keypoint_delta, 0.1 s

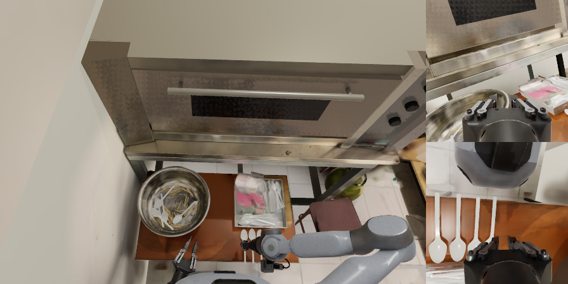R 167 1266 193, -28 95 17, -96 -26 -11, 18. L -51 1125 189, 33 11 94, 91 24 -34, 24. Camera 1316, 2 87 50, 100 -2 0

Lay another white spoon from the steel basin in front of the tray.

R473474523503499506496500490 L500500500504501498496499501
